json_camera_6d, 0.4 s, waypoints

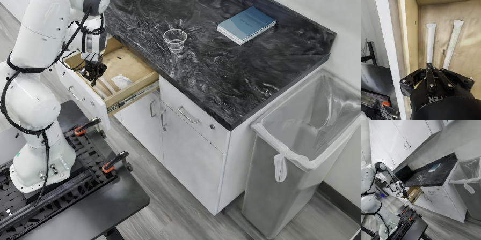R -387 -162 1628, -17 74 65, 74 -34 58, 4. Camera 1008, 0 -65 -76
{"arm": {"position": [-0.387, -0.162, 1.628], "rotation": [-0.657, -0.575, 0.488, 0.735, -0.343, 0.585], "gripper": 0.004}}

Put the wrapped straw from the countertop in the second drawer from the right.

{"arm": {"position": [-0.387, -0.164, 1.634], "rotation": [-0.653, -0.578, 0.489, 0.740, -0.348, 0.576], "gripper": 0.001}}
